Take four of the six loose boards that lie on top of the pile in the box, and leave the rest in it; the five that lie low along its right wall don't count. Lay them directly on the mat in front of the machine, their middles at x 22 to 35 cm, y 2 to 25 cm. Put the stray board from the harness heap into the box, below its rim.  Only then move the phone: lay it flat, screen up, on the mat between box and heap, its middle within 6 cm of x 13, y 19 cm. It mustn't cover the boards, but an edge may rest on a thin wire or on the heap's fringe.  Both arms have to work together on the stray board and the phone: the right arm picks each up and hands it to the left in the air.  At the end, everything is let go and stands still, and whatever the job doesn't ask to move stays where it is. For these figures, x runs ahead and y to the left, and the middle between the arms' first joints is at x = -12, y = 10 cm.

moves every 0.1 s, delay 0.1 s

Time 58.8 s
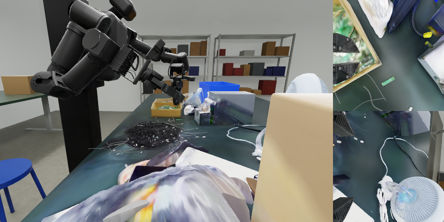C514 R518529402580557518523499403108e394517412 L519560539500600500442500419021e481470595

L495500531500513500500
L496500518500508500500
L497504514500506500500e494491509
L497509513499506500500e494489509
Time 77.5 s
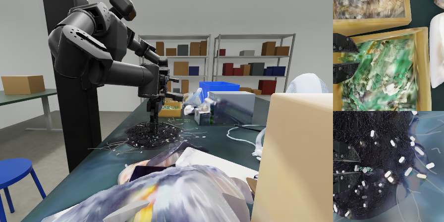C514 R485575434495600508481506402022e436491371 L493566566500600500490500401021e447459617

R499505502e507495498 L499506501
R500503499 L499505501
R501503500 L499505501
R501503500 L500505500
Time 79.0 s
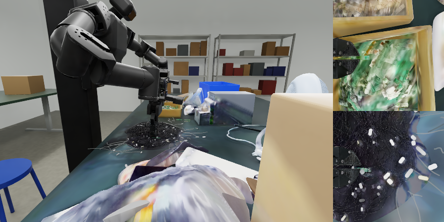C514 R485578435495600508482507402008e437491371 L493569567500600500490500400008e448460617

hold
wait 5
R501492502501497499500 L500490500
R502483503502493498500 L500480500
R506481507503488495500 L505478493
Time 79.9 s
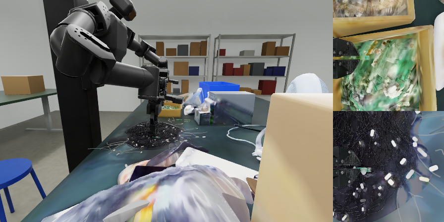C514 R485577435495600508485507401008e437490371 L492567567499600500490500400008e448460617

R510484509504485493500 L509481486
R509488510505484493500 L511487477
R510489510504483493500 L513491473
R510489510504482493500 L512495471
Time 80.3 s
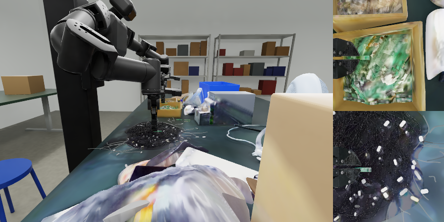C514 R487572439500599514507514401008e439488370 L495561560499600500491500400008e451460616

R510489513505482493500 L513497471500500499500
R509490512505483493500 L513498470
R509489513505483493500 L513498471
R509489512505482493500 L512498471500499500500
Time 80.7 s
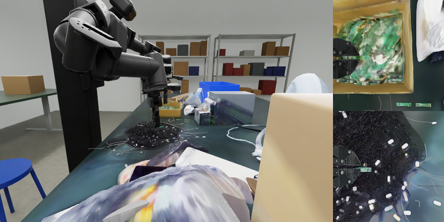C514 R489569444505598521534518408008e442487370 L500560548500600500491500400008e460463612

R510488512505482493500 L512498471e520514486
R510488512505482492500 L513498471e519515484
R510489513505482492500 L511499470
R509489513505483493500 L511499470500499500500
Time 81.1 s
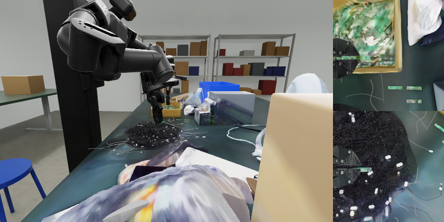C514 R492565449507595530559520422008e444487371 L504559536500600500492500400008e469468605

R509489513505483493500e508492498 L512499471
R509491513505482493500e508488496 L512501472
R508492511504482493500 L512503472
R508493512504483493500 L511507473500499499500
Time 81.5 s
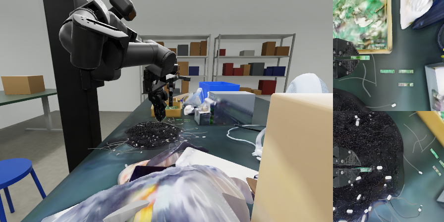C514 R495562454507592539578519441008e446485370 L509560524500600500493500400008e477472598

R507493513505483493500 L510511475
R506494513505482493500 L509515476e518504477
R506495512504482493500 L509517476e518504475
R506495512504482494500 L511516477
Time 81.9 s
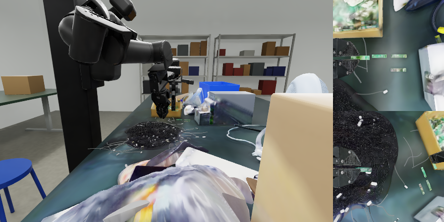C514 R498560460505588547592514464008e448481369 L513565513500600499494499400008e484475589

R506495511504483494500 L511516478500499500500
R505497505502491496500 L505510487
R504498505502492497500 L503510490
R506497507503489496500 L505512489
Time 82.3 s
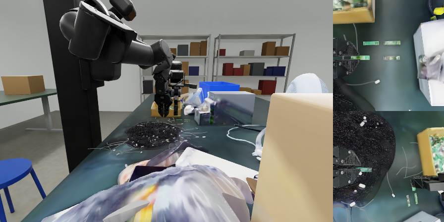C514 R499559464500585552598509485008e449479368 L516570506500600499494499400008e488478580

R506497506502490496500 L503513488
R505498504501495497500 L502508494
R504497504502495497500 L501507497e505497493
R504497504502494498500 L502508498e504497494
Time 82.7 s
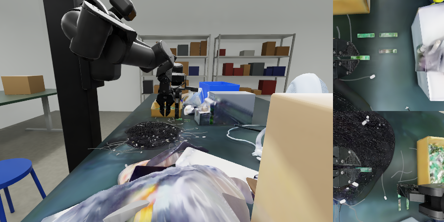C514 R500558466498584555600505497008e450479369 L517575502500600499494499400008e490480576

R505498503501495498500 L503507499
R505498503501496498500 L502506499
R503498503501497498500 L500505499
R504498503501497498500 L500505499
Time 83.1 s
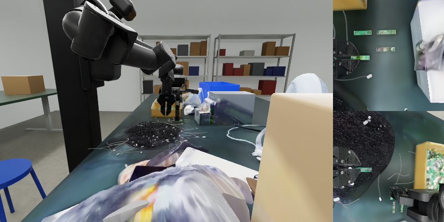C514 R501558467496583556600502504008e451479369 L518577501500600499495499400008e491480574

R503497503501497499500 L501505498
R504497503501497499500 L500505498
R504498502501498498500 L500504499
R503498501
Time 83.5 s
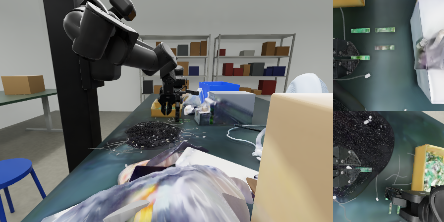C514 R501558468494582557600501509008e451479369 L518579501500600499495500400008e491480573

R502499500
R502499500
R502499500
R502499500
R502499500
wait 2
L500500500500499500514
L500499500500499500514
